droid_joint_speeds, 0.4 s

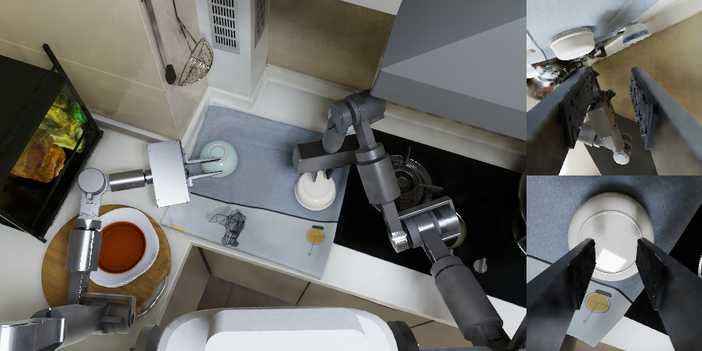R joints 151 -96 -109 -66 17 124 15, 509 -158 108, 1 0 -100, 18 -98 0, 32. L joints -102 -92 95 -92 -74 74 -87, 534 123 120, 24 -95 -18, 93 17 34, 28. Camera 12 32 1244, 40 -3 -92, -2 -100 2

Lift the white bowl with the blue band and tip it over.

[0.03, 0.00, 0.02, 0.00, 0.00, 0.04, 0.00, 0.70, 0.00, 0.00, 0.00, 0.00, 0.00, 0.00, 0.00, 0.70]
